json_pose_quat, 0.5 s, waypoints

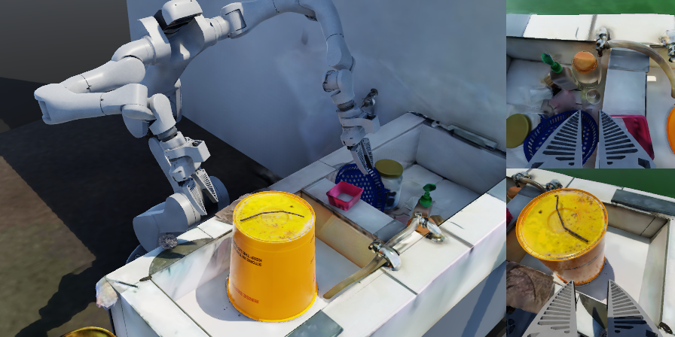R 453 -251 176, 43 19 -88, 37 -93 -2, 57. L 612 323 130, 35 18 -92, 17 -98 -12, 27. Camera 1535 -1038 1218, -61 55 -56, 67 74 0
{"right": {"position": [0.453, -0.251, 0.176], "rotation": [0.055, -0.953, -0.180, -0.236], "gripper": 0.057}, "left": {"position": [0.612, 0.323, 0.130], "rotation": [0.077, -0.977, -0.071, -0.184], "gripper": 0.027}}

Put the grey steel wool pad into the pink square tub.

{"right": {"position": [0.392, -0.296, 0.107], "rotation": [0.035, -0.963, -0.152, -0.221], "gripper": 0.070}, "left": {"position": [0.615, 0.368, 0.139], "rotation": [0.061, -0.975, -0.069, -0.203], "gripper": 0.028}}
